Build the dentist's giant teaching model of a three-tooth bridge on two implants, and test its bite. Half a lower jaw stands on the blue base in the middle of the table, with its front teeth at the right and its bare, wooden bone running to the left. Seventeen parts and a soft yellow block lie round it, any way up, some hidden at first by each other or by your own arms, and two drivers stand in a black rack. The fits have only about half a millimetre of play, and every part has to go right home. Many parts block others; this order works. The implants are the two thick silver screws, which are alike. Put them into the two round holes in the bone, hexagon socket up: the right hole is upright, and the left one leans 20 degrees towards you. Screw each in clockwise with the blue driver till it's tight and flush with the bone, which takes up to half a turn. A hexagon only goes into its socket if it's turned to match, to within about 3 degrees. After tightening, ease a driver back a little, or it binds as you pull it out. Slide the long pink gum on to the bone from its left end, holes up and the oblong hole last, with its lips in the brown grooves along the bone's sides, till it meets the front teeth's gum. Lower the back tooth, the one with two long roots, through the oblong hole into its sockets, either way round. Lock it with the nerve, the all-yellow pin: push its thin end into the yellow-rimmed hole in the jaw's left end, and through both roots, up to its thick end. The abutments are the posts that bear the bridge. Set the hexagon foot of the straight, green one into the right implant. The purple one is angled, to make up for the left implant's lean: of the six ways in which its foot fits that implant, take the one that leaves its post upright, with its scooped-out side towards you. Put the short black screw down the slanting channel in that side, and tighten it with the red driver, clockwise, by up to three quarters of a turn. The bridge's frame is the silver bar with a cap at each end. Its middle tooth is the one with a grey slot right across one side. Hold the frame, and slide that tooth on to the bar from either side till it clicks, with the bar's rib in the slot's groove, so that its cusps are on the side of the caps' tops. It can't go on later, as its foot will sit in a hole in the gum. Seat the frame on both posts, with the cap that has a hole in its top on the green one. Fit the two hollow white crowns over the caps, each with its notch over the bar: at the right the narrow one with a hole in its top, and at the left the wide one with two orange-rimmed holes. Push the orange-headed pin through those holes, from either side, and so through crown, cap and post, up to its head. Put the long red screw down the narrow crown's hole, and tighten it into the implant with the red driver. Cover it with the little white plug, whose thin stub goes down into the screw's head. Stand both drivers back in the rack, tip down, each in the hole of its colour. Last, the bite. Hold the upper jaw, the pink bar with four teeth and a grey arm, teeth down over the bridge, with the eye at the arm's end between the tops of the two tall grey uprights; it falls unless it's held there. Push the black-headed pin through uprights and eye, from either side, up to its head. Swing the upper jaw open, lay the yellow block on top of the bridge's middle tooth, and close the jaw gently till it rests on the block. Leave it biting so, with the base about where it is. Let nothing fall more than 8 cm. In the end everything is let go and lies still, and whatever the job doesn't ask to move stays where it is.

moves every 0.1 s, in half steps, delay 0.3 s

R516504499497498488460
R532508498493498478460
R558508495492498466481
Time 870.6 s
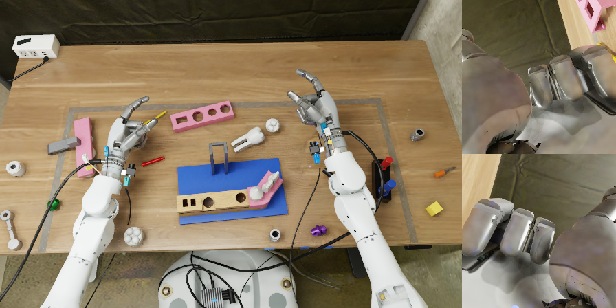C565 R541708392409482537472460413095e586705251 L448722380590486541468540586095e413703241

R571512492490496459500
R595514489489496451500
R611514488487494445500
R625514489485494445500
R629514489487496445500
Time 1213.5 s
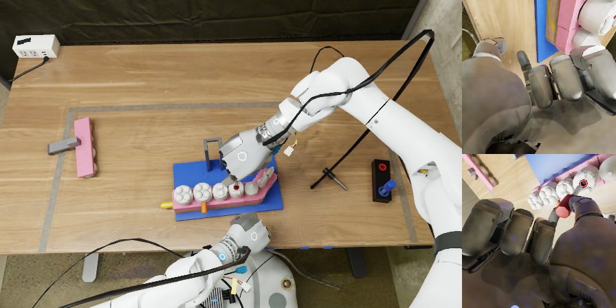C565 R505715332484596524595508530017e592647297 L513751303488592538571481568020e403699233

R506502502
hold
hold
hold
hold
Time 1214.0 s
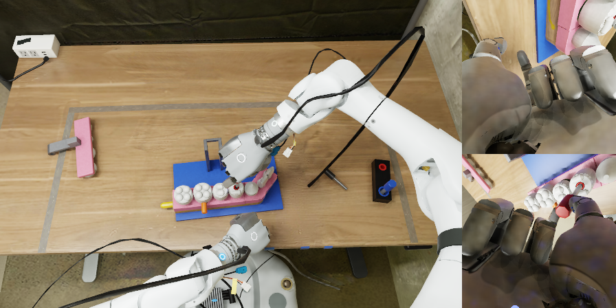C565 R505717332486596523595507530017e591645297 L513751303488592538571481568020e403699233

R498496500
R498496498
hold
Re504486500
Re504486500
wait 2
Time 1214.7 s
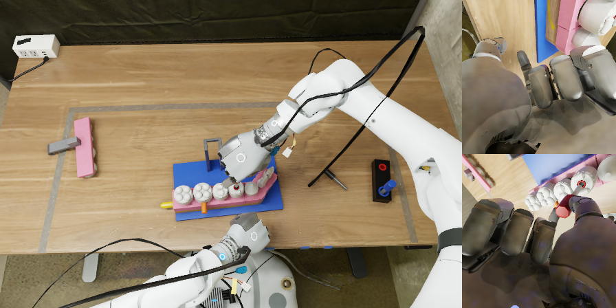C565 R505716332485596523595507530017e591644297 L513751303488592538571481568020e403699233

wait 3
R500502500
R500504500
R500504500e502480500
R500506502e502476500
R506504502
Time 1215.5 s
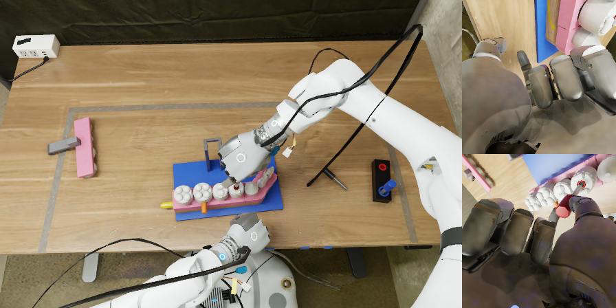C565 R505716332486596523595507530017e592642298 L513751303488592538571481568020e403699233

R502504502
hold
R500504500e502484500
R500506500e502482500
R504506500
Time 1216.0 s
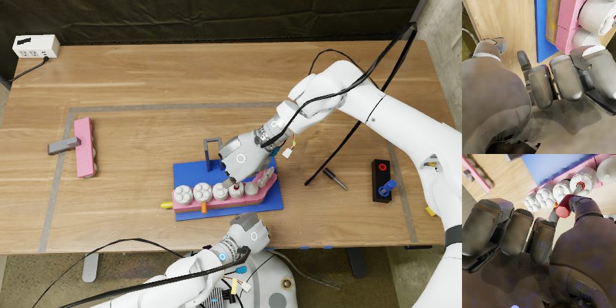C565 R505717332486596523595507530016e592640298 L513751303488592538571481568020e403699233

hold
R498502500
R498504500
R500504500
R502506500e500486500
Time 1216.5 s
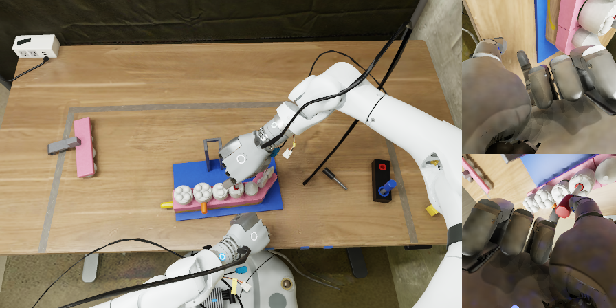C565 R505718332486596523595507530016e592638298 L513751303488592538571481568020e403699233

R502508500e500484500
R502506500
hold
R500504500
R500504500
